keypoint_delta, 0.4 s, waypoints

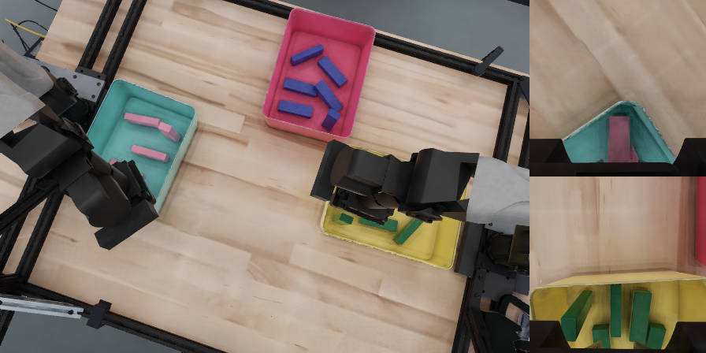R 200 641 60, -18 98 7, 34 0 94, 34. L -262 668 88, 17 96 -25, -82 -1 -57, 38. Camera 710, 0 99 17, 100 0 0

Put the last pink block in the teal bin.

R559457483479496494485496514 L506428501503494485513494491
